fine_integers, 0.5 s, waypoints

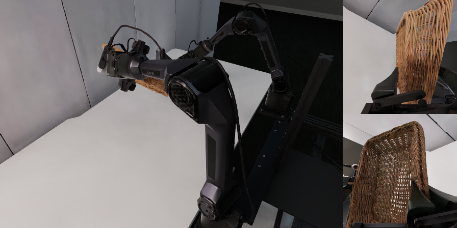R 462 -35 193, 45 88 -16, 30 -32 -90, 11. L 421 73 310, 40 -76 -51, -7 -58 81, 99. Camera -64 626 703, 41 -65 -64, -85 -53 1
46228,-3458,19318,-17787,370,-6552,1101,42089,7325,30958,21362,1545,4942,9940

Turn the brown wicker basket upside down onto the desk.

46227,-3457,19318,-17821,293,-6523,0,42564,7469,31023,21296,1726,5151,3318
